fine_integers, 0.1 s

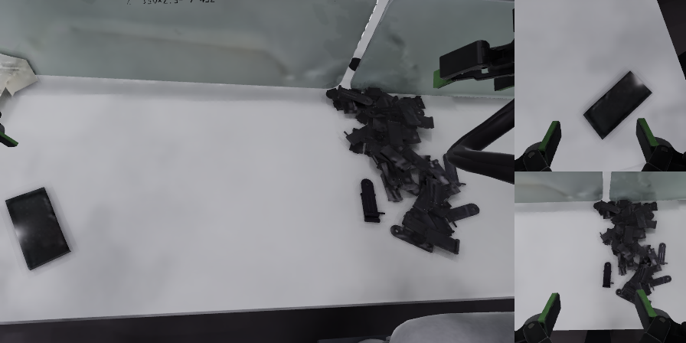R 349 -352 406, 48 2 -88, 1 -100 -1, 91. L 353 338 162, -5 -48 -88, -97 23 -7, 90. Camera -3 20 742, 51 -16 -84, -8 -99 14
34877,-35184,40631,-30307,-111,-7693,9080,35339,33764,16167,16906,-21712,5107,9037

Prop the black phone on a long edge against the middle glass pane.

34877,-35184,40631,-30307,-111,-7693,9080,35950,34806,9946,11538,-24828,2864,9037
